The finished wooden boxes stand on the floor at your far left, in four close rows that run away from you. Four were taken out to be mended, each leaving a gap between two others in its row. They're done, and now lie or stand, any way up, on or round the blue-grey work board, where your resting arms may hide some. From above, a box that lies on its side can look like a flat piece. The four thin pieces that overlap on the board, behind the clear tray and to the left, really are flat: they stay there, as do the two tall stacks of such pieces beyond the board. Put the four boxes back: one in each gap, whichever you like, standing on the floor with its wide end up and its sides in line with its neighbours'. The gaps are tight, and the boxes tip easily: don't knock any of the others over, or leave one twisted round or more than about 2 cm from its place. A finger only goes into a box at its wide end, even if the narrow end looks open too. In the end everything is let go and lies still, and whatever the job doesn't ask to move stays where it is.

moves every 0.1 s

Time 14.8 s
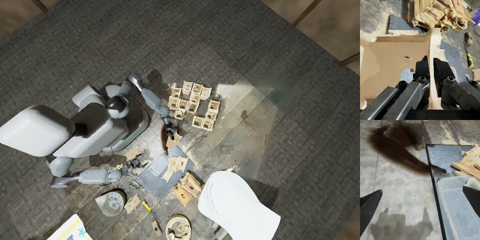C580 R418817210565563543563488423101e286736182 L490790253532551420445442441007e404730371

R433505497495505515500 L532469543517490494494
R433506496494505515500 L533474543516489494494
R432507497495505516500 L536477544516488493494e505479513
R433506497495505516500 L536484546516488494494e513477514
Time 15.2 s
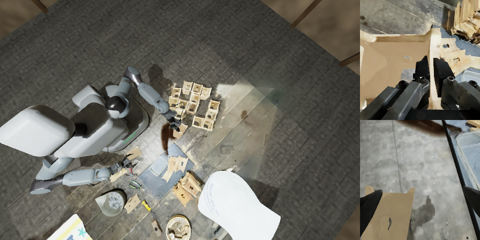C580 R390819207552579533558495419101e272718179 L504782272548566442454463419007e405722377

R432506496494505516500 L536489547517488494494
R434507497495505516500 L537495549518487494494
R436509497495504516500 L538497547518487494494e524488505
R455518499496503512500 L535498541516489494494e530482508
